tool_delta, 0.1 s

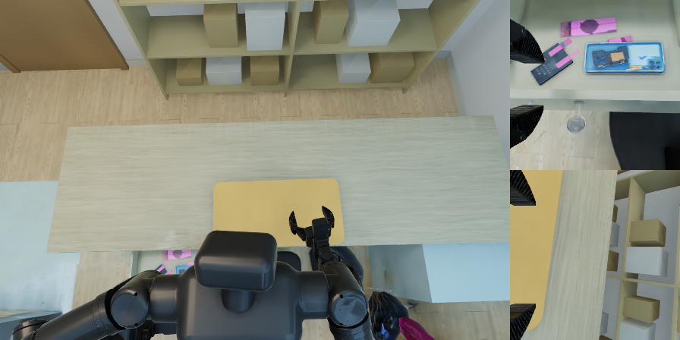R 181 1187 235, -12 55 83, 98 -3 17, 105. L -412 1374 -110, -1 94 34, 2 34 -94, 50. Camera 1406, -1 95 31, 100 1 0

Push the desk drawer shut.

L474528495506500500457
